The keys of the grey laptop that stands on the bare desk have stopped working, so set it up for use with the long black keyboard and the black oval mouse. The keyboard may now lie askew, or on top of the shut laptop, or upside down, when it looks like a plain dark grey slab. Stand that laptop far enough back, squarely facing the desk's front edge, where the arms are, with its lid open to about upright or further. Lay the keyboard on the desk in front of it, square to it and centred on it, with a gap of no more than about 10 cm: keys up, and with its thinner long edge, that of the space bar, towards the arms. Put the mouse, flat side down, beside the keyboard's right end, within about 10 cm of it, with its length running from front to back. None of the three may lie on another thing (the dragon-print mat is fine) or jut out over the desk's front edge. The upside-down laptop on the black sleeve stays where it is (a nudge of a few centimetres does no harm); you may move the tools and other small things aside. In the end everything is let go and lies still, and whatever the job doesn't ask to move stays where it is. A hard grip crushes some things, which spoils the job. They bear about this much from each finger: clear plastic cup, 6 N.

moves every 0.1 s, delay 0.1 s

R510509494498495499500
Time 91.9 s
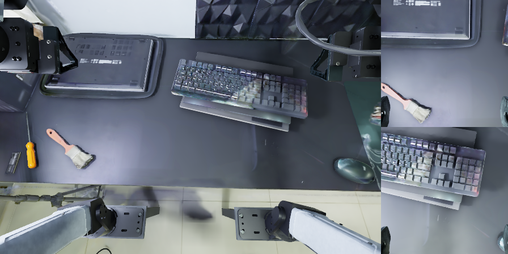C567 R567568308499589545600501499098 L432566311502588547600499499098

R520518487496490498500
R527524482494487498500
R525523481495483497500
R522522481496479497500
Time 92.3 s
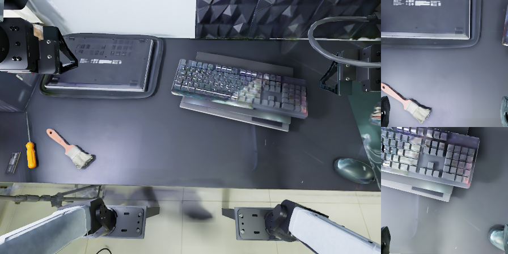C567 R578576303499593538600499506098 L432566311502588547600499499098

R520522482496478498500
R521523482496477498500
R521524482496477499500
R520526482495477500500
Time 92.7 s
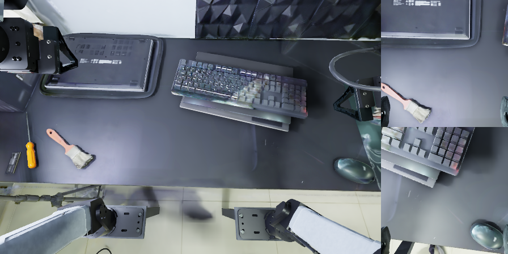C567 R586583297497595532598496520098 L432566311502588547600499499098

R521527483495477500500
R521526483495477499500
R521526483495478499500
R522526482495478499500
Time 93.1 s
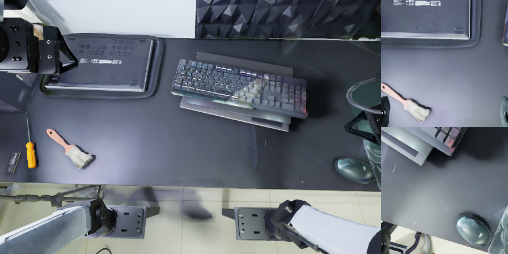C567 R595591291494597525593496537098 L432566311502588547600499499098

R524527481494479499500
R525527481494480499500
R526528480493480498500
R525528478492479498500
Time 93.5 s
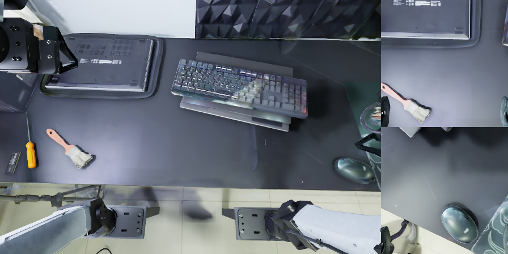C567 R605600286492598519585496552098 L432566311502588547600499499098

R525528478492480498500
R526528477492480498500
R525529477492481498500
R523527478493482499500
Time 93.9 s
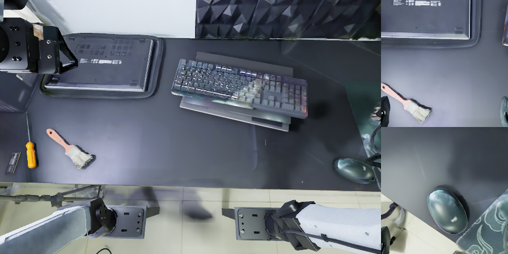C567 R615608280494599511575497566098 L432566311502588547600499499098

R515520483494486500500
R509519487496490501500
R505519490497493502500
R502520490497495503500
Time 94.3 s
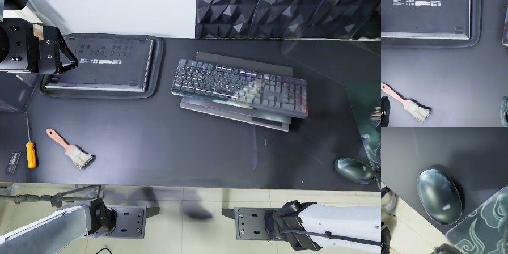C567 R621614277496600507568497574098 L432566311502588547600499499098

R502519491497497503500
R500516492497498503500
R499513493498498503500
R498512493498499504500
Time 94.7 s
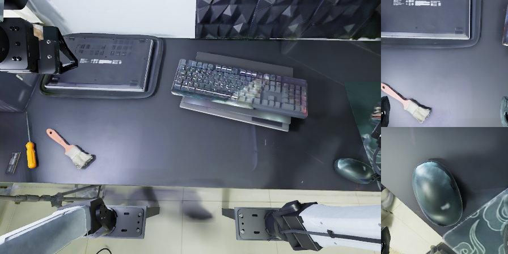C567 R623619276497600506566497575098 L432566311502588547600499499098

R497512492498499504500
R497512492497499505500
R496512492497499505500
R495509493498499505500
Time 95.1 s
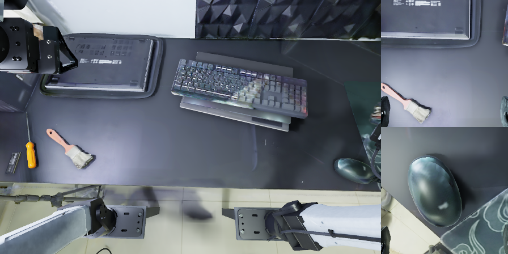C567 R624621275497600506565498576098 L432566311502588547600499499098

R494506494498499504500
R492504494498499504500
R491504494498500505500
R491503494498500505500
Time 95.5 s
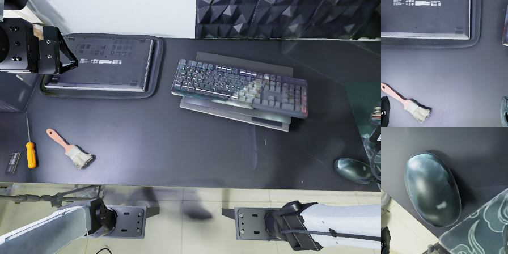C567 R625622275497600506565497576098 L432566311502588547600499499098

R491503494498500505500
R491503494498500505500
R491503495498500505500
R493502497498500504500
R496501498
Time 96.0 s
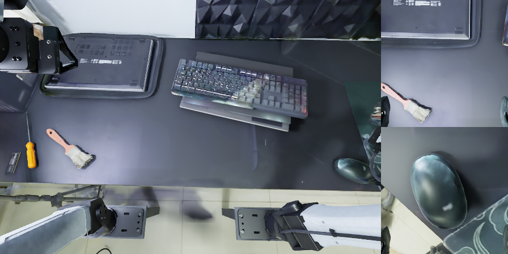C567 R623623274494600504565501576098 L432566311502588547600499499098

R498500499
hold
hold
hold
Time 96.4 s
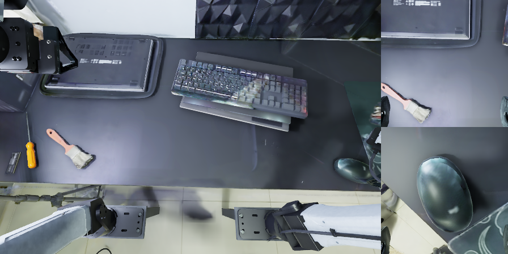C567 R623623273492600504565502576098 L432566311502588547600499499098

R501499501
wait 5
R501510501
R500521501
R500532501500501499500
R501537502
R505533504501502498500
R507529505502502496500
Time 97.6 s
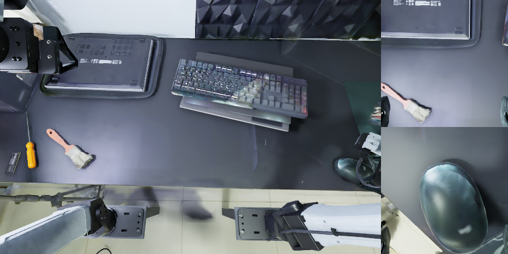C567 R620633272490599502565505576098 L432566311502588547600499499098

R508523505502502496500
R506520505502501497500
R506513505502501497500
R505508504
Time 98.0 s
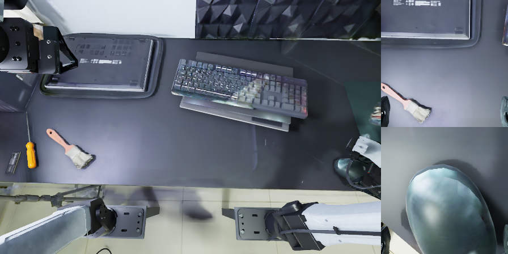C567 R621639273492600503565503576098 L432566311502588547600499499098

R503504503501501498495
R502503503501501499495
R501503502501501499490
R501503502501501499490
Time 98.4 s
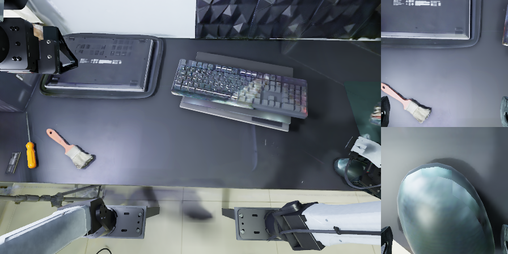C567 R622640273493600504565502576090 L432566311502588547600499499098

R500503502500501500490
R500502501500501500490
R500501501500500500490
R500500501500500500490
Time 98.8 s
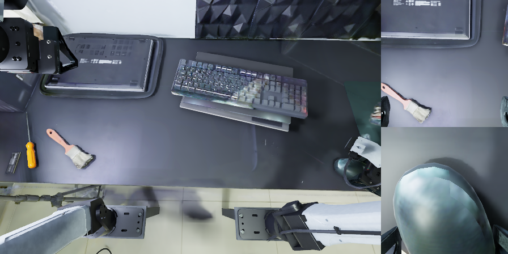C567 R622640273493600504566501575075 L432566311502588547600499499098

R499500501500500500490
R499500501500500501490
R499500500500500501490
R499500500500500501495
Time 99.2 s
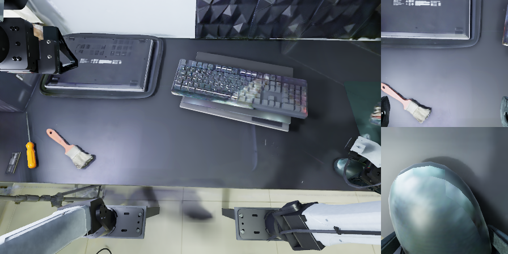C567 R623640273494600504566501575068 L432566311502588547600499499098

R499500500500499501495
R499489501500500501495
R499478501500501501505
R499476504500506500500
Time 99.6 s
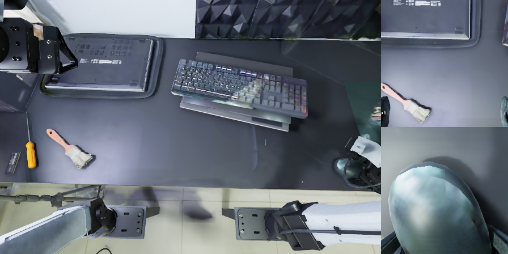C567 R622639273492600503566503575068 L432566311502588547600499499098

R501476507501512499500
R500481510501519498500
R501483511501524498500
R503484514502528497500
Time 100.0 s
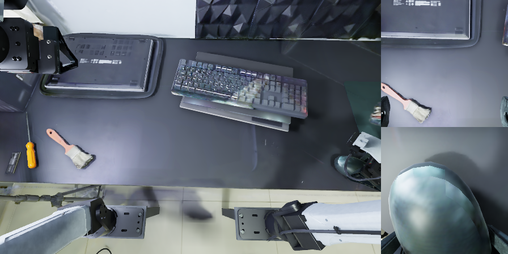C567 R620638275491600502576506565068 L432566311502588547600499499098

R504485515502530496500
R505485516503530495500
R506486517503530495500
R508486517503531494500
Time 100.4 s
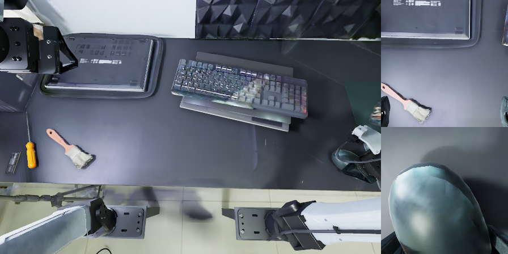C567 R619637278491600502590507542068 L432566311502588547600499499098

R508487517503531494500
R508488517504531494500
R509488517504531494500
R509488517503531494500
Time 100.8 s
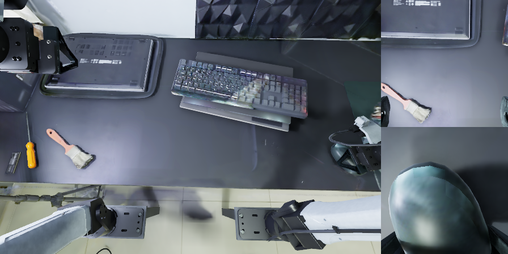C567 R618637282493600503599507515068 L432566311502588547600499499098

R508488517503531494500
R509488516503529494500
R510489514503528493500
R512489512503524493500
